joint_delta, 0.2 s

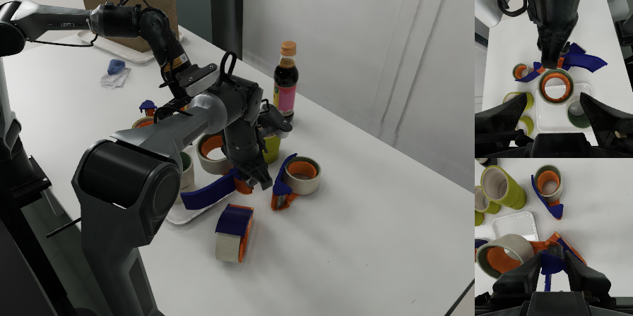R joints 22 93 -72 4 62 31, 321 -161 165, 20 11 -97, -18 -97 -15, 40. L joints -36 105 -96 -24 61 66, 325 -40 209, 13 -50 -85, -98 9 -20, 99. Camera -74 -582 749, 48 54 -69, 75 -66 0

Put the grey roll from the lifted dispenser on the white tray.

R500500500500499500460 L485516536478437522501
